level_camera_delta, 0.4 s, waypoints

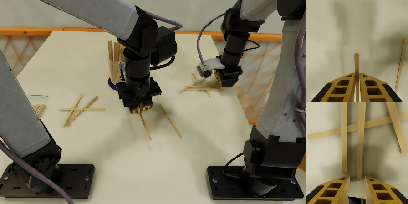R 259 441 518, 1 100 -1, -13 1 99, 19. L -29 402 353, -1 100 5, 94 -1 33, 4. Camera 454, 2 72 69, 100 -3 0

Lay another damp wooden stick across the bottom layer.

R499502500500500500501 L498523504501490503497
